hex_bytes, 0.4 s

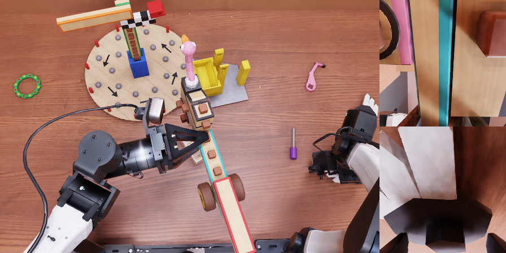R 459 855 180, 53 85 -1, 2 0 100, 57. L 28 573 169, 97 0 24, 0 -100 3, 27. Camera 895, 1 95 33, 100 -1 0

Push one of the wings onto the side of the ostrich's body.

7FD80180480080080067F800800800800800800FFF
